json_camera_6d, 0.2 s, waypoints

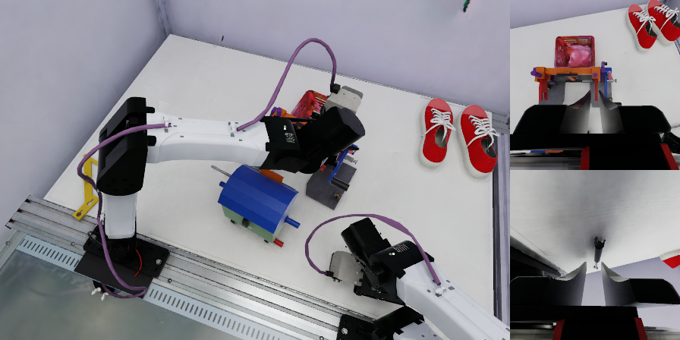R 315 256 754, 32 36 88, 26 -92 28, 31. L 168 -63 767, 46 -37 81, 85 45 -28, 16. Camera 800, 1 -53 -85
{"right": {"position": [0.315, 0.256, 0.754], "rotation": [-0.913, -0.138, 0.384, 0.258, -0.924, 0.281], "gripper": 0.031}, "left": {"position": [0.168, -0.063, 0.767], "rotation": [0.255, -0.813, -0.524, 0.851, 0.446, -0.278], "gripper": 0.016}}

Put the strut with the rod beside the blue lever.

{"right": {"position": [0.319, 0.254, 0.761], "rotation": [-0.898, -0.174, 0.404, 0.285, -0.929, 0.234], "gripper": 0.031}, "left": {"position": [0.168, -0.062, 0.767], "rotation": [0.256, -0.813, -0.523, 0.850, 0.447, -0.280], "gripper": 0.015}}
